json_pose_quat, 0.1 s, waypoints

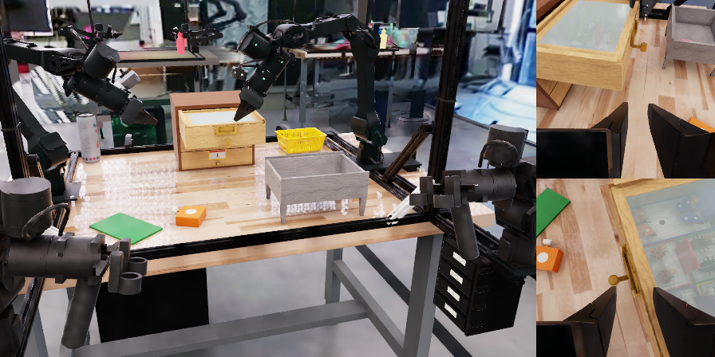R -49 -34 210, 16 55 -82, 96 -30 -1, 28. L -69 191 217, 14 -81 -57, -99 -17 0, 17. Camera -1255 228 503, 90 -26 -36, -27 -96 0
{"right": {"position": [-0.049, -0.034, 0.210], "rotation": [0.184, -0.769, -0.564, -0.239], "gripper": 0.028}, "left": {"position": [-0.069, 0.191, 0.217], "rotation": [0.298, 0.677, -0.573, 0.352], "gripper": 0.017}}

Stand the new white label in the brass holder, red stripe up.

{"right": {"position": [-0.013, -0.073, 0.221], "rotation": [0.143, -0.852, -0.438, -0.248], "gripper": 0.066}, "left": {"position": [-0.069, 0.190, 0.216], "rotation": [0.299, 0.675, -0.574, 0.354], "gripper": 0.018}}
